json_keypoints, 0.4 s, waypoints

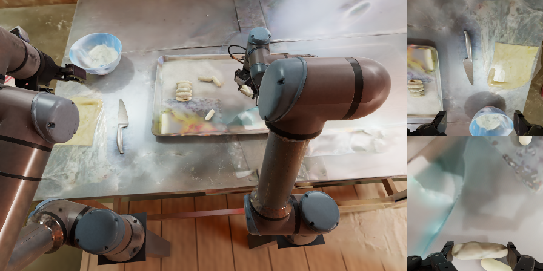R 562 -220 41, 0 0 -100, 71 70 0, 72. L 373 371 405, 46 2 -89, 1 100 3, 87. Camera -108 19 927, 47 -3 -88, -8 -100 -1
{"right": {"points": [562.2, -219.7, 160.6, 529.2, -252.6, 40.8, 594.7, -187.8, 40.4]}, "left": {"points": [318.6, 368.1, 511.7, 374.0, 424.3, 406.6, 372.6, 317.0, 403.3]}}

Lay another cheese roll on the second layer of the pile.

{"right": {"points": [587.5, -102.9, 214.9, 573.8, -126.1, 95.0, 601.5, -80.5, 94.9]}, "left": {"points": [318.6, 368.1, 511.7, 374.0, 424.4, 406.6, 372.7, 316.9, 403.3]}}
